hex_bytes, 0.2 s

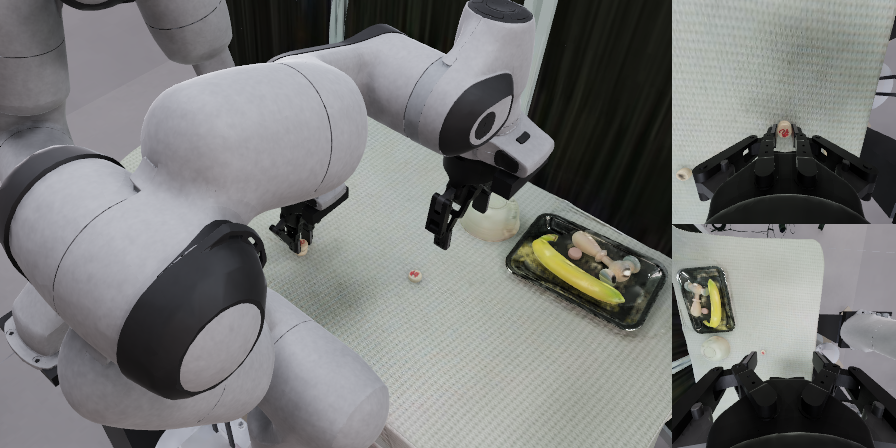R 176 708 660, 1 100 -1, -66 0 -75, 85. L -63 987 879, 0 100 0, -67 0 -74, 22. Camera 1021, 0 73 68, 100 0 0

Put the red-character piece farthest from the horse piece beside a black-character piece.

8008008008008008000068027FD80A8008008007B3
